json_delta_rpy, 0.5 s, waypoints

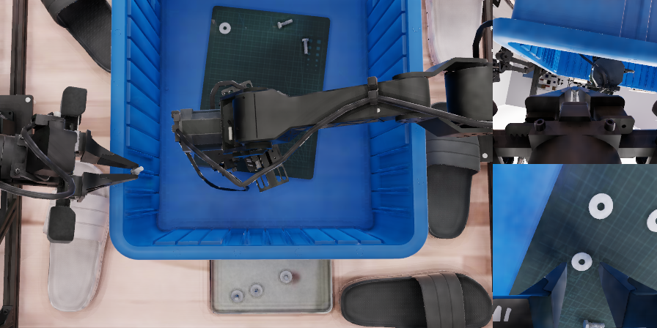R -24 -6 30, 0 1 -100, 94 35 0, 31. L -88 158 255, -8 -90 -43, 98 -1 -17, 10. Camera -118 -7 861, 6 2 -100, 0 -100 -2

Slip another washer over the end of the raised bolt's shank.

{"right": {"position": {"x": -0.8, "y": 0.4, "z": -10.1}, "rotation": {"roll": -0.3, "pitch": 0.0, "yaw": -0.1}, "grip": 0.00}, "left": {"position": {"x": -0.3, "y": -0.1, "z": -0.8}, "rotation": {"roll": 0.2, "pitch": -0.3, "yaw": -0.3}, "grip": 0.00}}
